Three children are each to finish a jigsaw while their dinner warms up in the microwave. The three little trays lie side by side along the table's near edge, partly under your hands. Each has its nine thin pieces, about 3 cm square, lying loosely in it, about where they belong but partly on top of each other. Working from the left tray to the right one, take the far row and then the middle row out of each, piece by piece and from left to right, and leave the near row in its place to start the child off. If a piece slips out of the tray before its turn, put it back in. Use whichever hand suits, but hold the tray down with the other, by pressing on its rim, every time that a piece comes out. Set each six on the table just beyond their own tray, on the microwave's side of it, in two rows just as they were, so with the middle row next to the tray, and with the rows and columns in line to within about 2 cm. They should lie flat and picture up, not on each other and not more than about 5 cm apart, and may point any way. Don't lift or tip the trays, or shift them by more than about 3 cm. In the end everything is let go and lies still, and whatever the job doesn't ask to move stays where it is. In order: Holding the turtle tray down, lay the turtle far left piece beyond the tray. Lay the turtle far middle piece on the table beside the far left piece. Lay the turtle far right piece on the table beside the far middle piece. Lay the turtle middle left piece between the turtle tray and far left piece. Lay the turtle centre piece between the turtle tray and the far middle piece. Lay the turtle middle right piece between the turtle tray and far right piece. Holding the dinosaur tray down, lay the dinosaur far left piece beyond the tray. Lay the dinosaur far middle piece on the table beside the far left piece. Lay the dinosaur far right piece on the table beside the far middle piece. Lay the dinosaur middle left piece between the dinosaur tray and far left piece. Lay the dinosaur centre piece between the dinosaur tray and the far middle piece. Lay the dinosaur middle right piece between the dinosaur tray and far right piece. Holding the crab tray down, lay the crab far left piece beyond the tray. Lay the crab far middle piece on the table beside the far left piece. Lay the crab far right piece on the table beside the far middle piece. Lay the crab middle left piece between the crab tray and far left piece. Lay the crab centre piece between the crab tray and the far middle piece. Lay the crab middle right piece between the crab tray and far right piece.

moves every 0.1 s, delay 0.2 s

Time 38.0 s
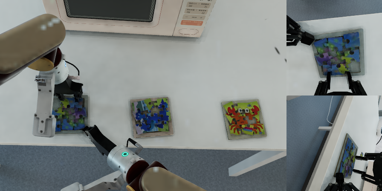C569 R478722311444559558463419546000e591674231 L468721333507600497401508511037e417618277

R501502499 L500501501500500500485
R501502499 L501500500500500500491
R501502500 L500500500500500500494
R501502500 L500496500500500500494
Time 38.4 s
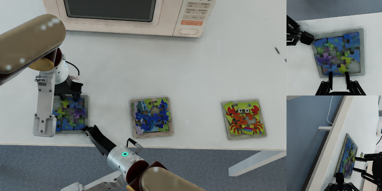C569 R478722311444559558463419546000e591674231 L468722333507600497401508510028e417618277

R501502500 L500493500500500500494e501491501
R500501500 L500486505502499501504e499486501
L498480511504497502500
L500486507503498500500
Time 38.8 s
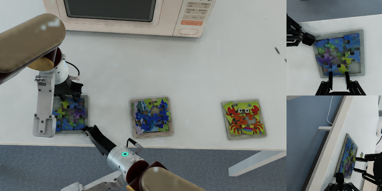C569 R478722311444559558463419546000e591674231 L468720333507600497401507510028e417617277

L499495504
L499499501
hold
hold
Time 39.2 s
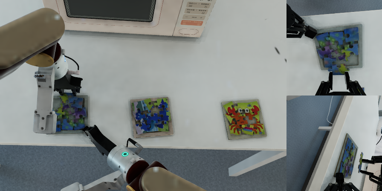C569 R478722311444559558463419546000e591674231 L468716335507600500401507508028e416614277

L500499502
L500499501
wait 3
L498500514502498501500
R501502499 L497500526504496502500
R501502499 L496503542506495502500
R501502500 L494507552506495503500
R501502500 L494510544505495503500
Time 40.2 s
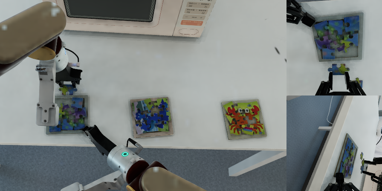C569 R478722311444559558463419546000e591674231 L468716343505600505400505505028e420615279

R501502500 L495512534505495502500
R501502499 L495513517502497501500
R501502499 L498512503
R500501500 L499508498500499501514
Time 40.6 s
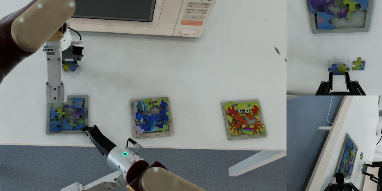C569 R478722311444559558463419546000e591674231 L467719360502599514400502499028e433620282

L500504498500500500508
L501503498
L499502498
L499502498
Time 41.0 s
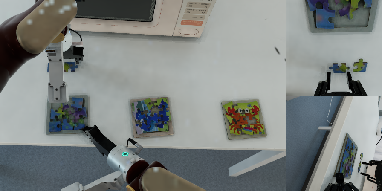C569 R478722311444559558463419546000e591674231 L467721361502599514400502498036e435622282

L499502498
L499502498
L500501499
hold
hold
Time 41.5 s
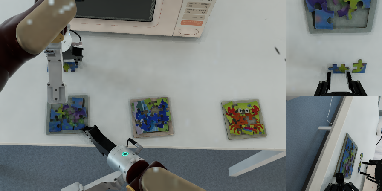C569 R478722311444559558463419546000e591674231 L466721360502599514400502498036e435622282

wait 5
L500495500
L500489500
L502486492498501500500
L504487483497502500500
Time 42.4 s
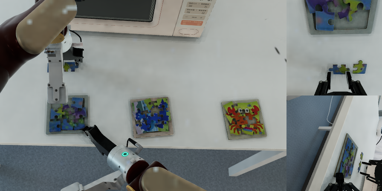C569 R478722311444559558463419546000e591674231 L467721360502599513400502498036e434621282

L509492468495503500500
L512495457494504500500
L515497452494505500500
L515498451494505500500
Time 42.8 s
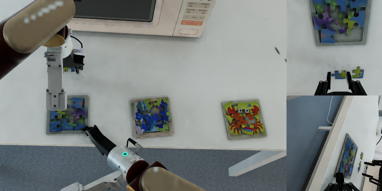C569 R478722311444559558463419546000e591674231 L468717349501600507400501501036e428618281

L511503462495504500500
L507507474496503500500
L502504488
L500502496
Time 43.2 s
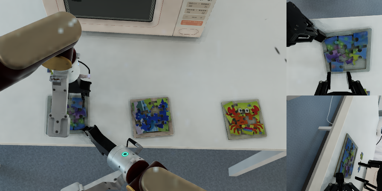C569 R478722311444559558463419546000e591674231 L473718332502600498400502507036e421615279

hold
hold
L499504500
R501503500 L499508500499499501500
R501503499 L499508500
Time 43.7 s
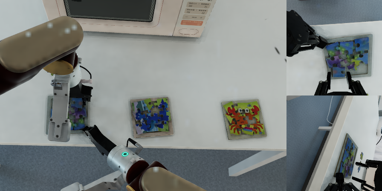C569 R478722311444559558463419546000e591674231 L473719330501600497400502508036e421616279

R501502500 L500506500
R501502500 L500503500
R501502499 L500502500
R501502499 L500501500501500500486
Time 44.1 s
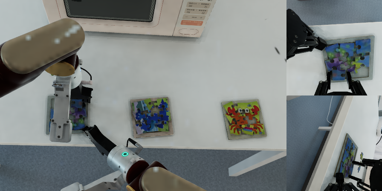C569 R478722311443558558463419546000e591674231 L473722330501600496400501507036e422617279

R501502500 L500501501501500500486
R501502500 L500500500500500500491
R501502499 L499499500500500500495
R501502499 L500496500500500500495
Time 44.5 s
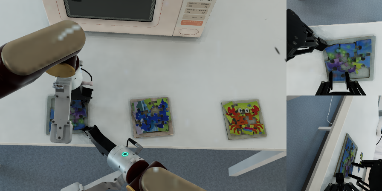C569 R478722311443558558463419546000e591674231 L473722330501600497400501507028e422617279

R501502500 L500493500500500500495
L500486506502499500504
R500501500 L501480510504498500500
L501485508503499500500
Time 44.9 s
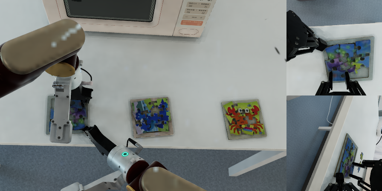C569 R478722311443558558463419546000e591674231 L473721329500600496400501506028e421616279

L501494503
hold
hold
hold
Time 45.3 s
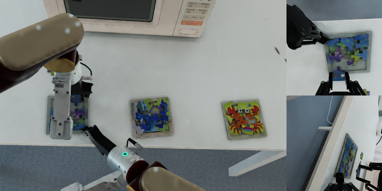C569 R478722311443559558463419546000e591674231 L474717331501600499400501505028e421614279

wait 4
R501502500 L502500514502498499500
R501503499 L504500527504497499500
R501502499 L507503542505497499500
R501502500 L509506552506496500500
R501502500 L507510546505496500500
R501502499 L505513535504496499500
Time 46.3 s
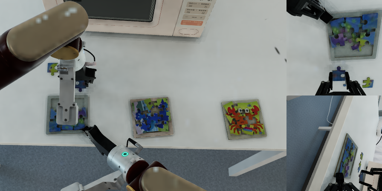C569 R478722311443559558463419546000e591674231 L476717345502600506400502502028e428617281

R501502499 L500513518502497500500
R501502500 L499511504
L499507499500500500514
R500501500 L500505499500500500507
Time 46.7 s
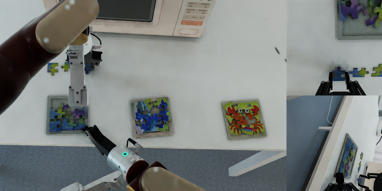C569 R478722311443559558463419546000e591674231 L479720357502599511400502498028e441622282

L500503499
L500502499
L500502499
L500502499
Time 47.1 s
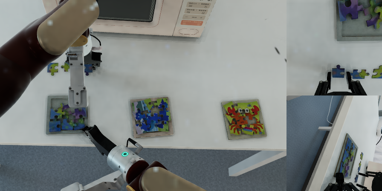C569 R478722311444559558463419546000e591674231 L479721357502599511400502498035e442623282

hold
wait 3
L500495500
L500489500
L497485494499499500511
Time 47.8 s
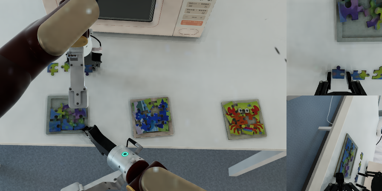C569 R478722311444559558463419546000e591674231 L479722356502599511400502498035e441623282

L494486487497499500511
L488491474495499500507
L484494464495499500500
L480496455494499500500
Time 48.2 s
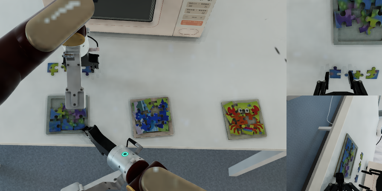C569 R478722311444559558463419546000e591674231 L476718352501600507400501497044e435620282

L481496451494499499500
L481498453494499500500
L482498456494499500500
L488502467495499500500
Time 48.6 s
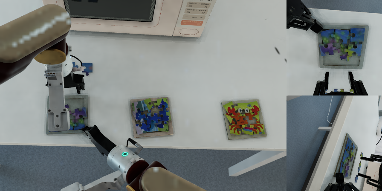C569 R478722311444559558463419546000e591674231 L467717334501600498400501493045e418616278

L491506478496499500500
L496504489
L498502496
hold
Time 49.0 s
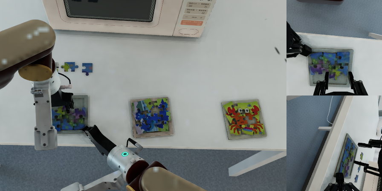C569 R478722311444559558463419546000e591674231 L462718322501600492400500492045e410614274

hold
R501502500 L500503499
R501503499 L500507499
R501502499 L500508500
R501502500 L500507500
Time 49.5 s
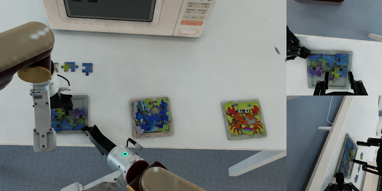C569 R478722311444559558463419546000e591674231 L461719322501600492400500492045e410615274

R501502500 L500504500
R501502499 Le504495503
R501502499 L500501500500501500487e505494503
R501502500 L500501500500501501487
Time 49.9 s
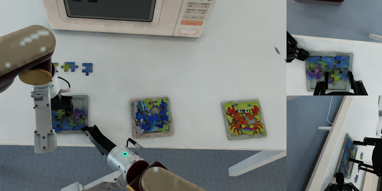C569 R478722311443559558463419546000e591674231 L461722321501600492400500492045e410616274

R501502500 L501500500500500500491
R501502499 L503500500500500499494
R501502499 L502497500500500499494
R501502500 L502493500500500499494
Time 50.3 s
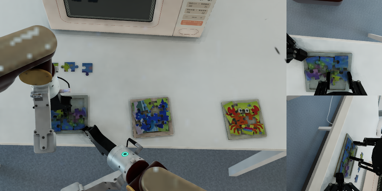C569 R478722311443559558463419546000e591674231 L461722322500600492400499492038e411614275

L500486504501501500504
R500501500 L497480509
L499486507
L500494505
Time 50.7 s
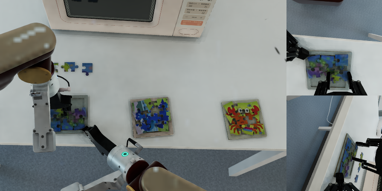C569 R478722311443559558463419546000e591674231 L461719322500600492400499493038e411613275

L499498502
hold
hold
hold
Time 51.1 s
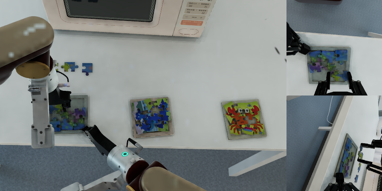C569 R478722311443559558463419546000e591674231 L461716323500600492400500493038e411612275

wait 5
R501502500 L497501510502501500500
R501503499 L494501521503502500500
R501502499 L491504533503502500500
R501502500 L489507542503502501500
R501502500 L489512537503501501500
R501502499 L491515528503501500500
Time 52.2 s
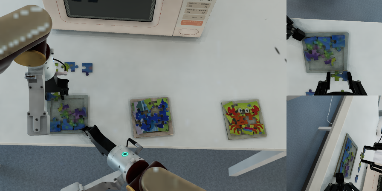C569 R478722311443559558463419546000e591674231 L458716334500600497400500497038e414613276

R501502499 L494514512
R501502500 L499511502
L501507499500500500514
R500501500 L501505499500500500506
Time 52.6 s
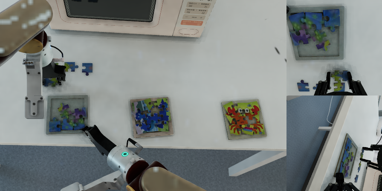C569 R478722311443559558463419546000e591674231 L456721344500600500400500498038e421617279

L501503499
L501503499
L501502499
L501502499
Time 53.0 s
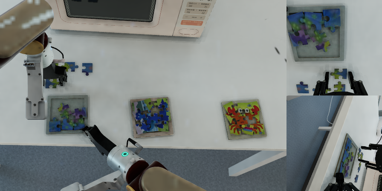C569 R478722311444559558463419546000e591674231 L456722344500600500400500498044e421618279

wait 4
L500495500
L500489500
L504484491500493500492
L508483483500487500492
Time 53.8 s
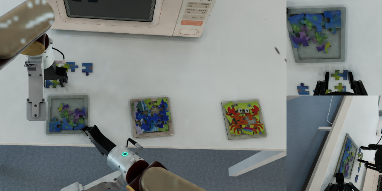C569 R478722311444559558463419546000e591674231 L456722343500600500400500498044e421618279

L516489470500484500495
L521495462500481500500
L519504464499483500500
L515509472500485500500
